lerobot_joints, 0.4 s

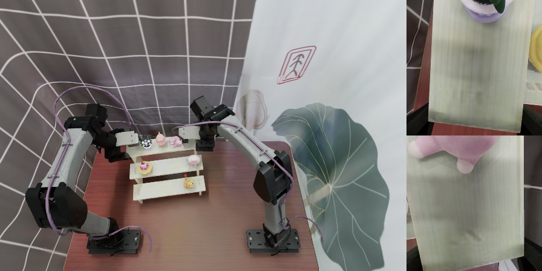R joints 36 112 108 -68 -8 -57, 343 -26 210, 17 29 -94, 98 6 20, 66. L joints 2 88 81 -74 20 78, 301 261 220, 16 -35 -92, -97 -22 -9, 67. Camera -122 -48 994, 53 1 -85, 0 -100 -1
{"right_j1.pos": 36.4, "right_j2.pos": 112.5, "right_j3.pos": 108.2, "right_j4.pos": -67.6, "right_j5.pos": -7.5, "right_j6.pos": -57.0, "right_grip.pos": 74, "left_j1.pos": 1.8, "left_j2.pos": 88.0, "left_j3.pos": 81.3, "left_j4.pos": -74.1, "left_j5.pos": 20.5, "left_j6.pos": 78.4, "left_grip.pos": 75}

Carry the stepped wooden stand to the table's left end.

{"right_j1.pos": 45.0, "right_j2.pos": 119.0, "right_j3.pos": 120.1, "right_j4.pos": -70.4, "right_j5.pos": -2.8, "right_j6.pos": -44.4, "right_grip.pos": 29, "left_j1.pos": 14.7, "left_j2.pos": 93.9, "left_j3.pos": 88.9, "left_j4.pos": -81.1, "left_j5.pos": 23.3, "left_j6.pos": 97.8, "left_grip.pos": 28}
